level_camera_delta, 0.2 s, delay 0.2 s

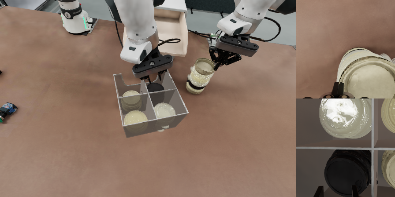R 66 425 408, 29 95 8, -92 30 -24, 41. L 337 398 478, 0 100 -1, -95 0 33, 3. Camera 567, 7 81 58, 100 -9 0

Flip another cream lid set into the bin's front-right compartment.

R495473495499499501499 L501501503500500499497
